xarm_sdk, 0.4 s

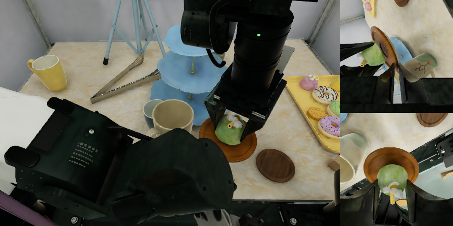R 112 -88 180, 13 -11 -98, -59 -81 1, 45. L 74 -42 156, 48 -66 -58, -32 49 -81, 8. Camera -126 15 477, 68 2 -74, 1 -100 -2
right.set_servo_cartesian([111.9, -87.8, 179.5, 179.3, -10.0, -36.1])
right.set_gripper_position(425)
left.set_servo_cartesian([74.2, -42.3, 156.3, -125.7, 1.3, -145.0])
left.set_gripper_position(76)

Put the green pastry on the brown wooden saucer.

right.set_servo_cartesian([111.6, -85.2, 167.2, 179.6, -9.7, -36.2])
right.set_gripper_position(406)
left.set_servo_cartesian([74.3, -42.3, 156.4, -125.6, 1.3, -145.0])
left.set_gripper_position(0)
